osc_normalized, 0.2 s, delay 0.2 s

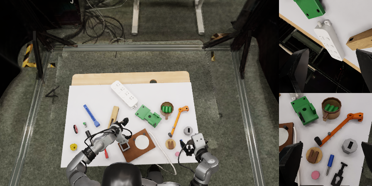R 225 -284 210, 72 31 -63, 36 -93 -5, 80. L 338 53 142, 63 -30 -71, -20 82 -53, 63. Camera 65 -42 1196, 38 0 -92, -3 -100 -1

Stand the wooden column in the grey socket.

[0.000, 0.000, 0.000, 0.000, 0.000, 0.000, -1.00, 0.002, 0.058, -0.085, 0.170, 0.011, -0.145, -0.54]
